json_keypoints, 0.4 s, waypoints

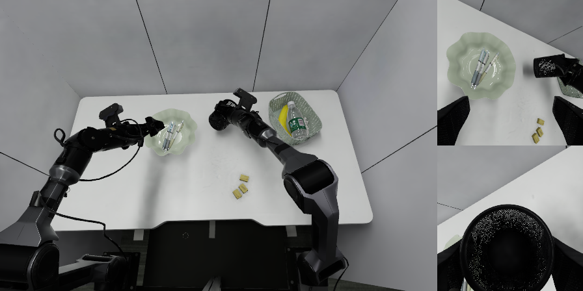R 522 -63 136, 67 28 -69, -18 -84 -52, 80. L 384 191 246, 54 -41 -73, 8 -84 53, 99. Camera 17 -36 899, 43 1 -90, -2 -100 -2
{"right": {"points": [442.4, -97.3, 219.0, 531.3, -21.4, 162.0, 513.2, -105.6, 110.2]}, "left": {"points": [319.3, 240.5, 333.6, 388.6, 140.7, 277.2, 379.6, 241.3, 213.9]}}

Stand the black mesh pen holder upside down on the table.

{"right": {"points": [431.7, -107.8, 248.1, 529.0, -35.3, 204.8, 495.5, -91.3, 137.5]}, "left": {"points": [347.3, 225.1, 335.7, 414.4, 115.2, 298.3, 392.7, 196.2, 212.9]}}
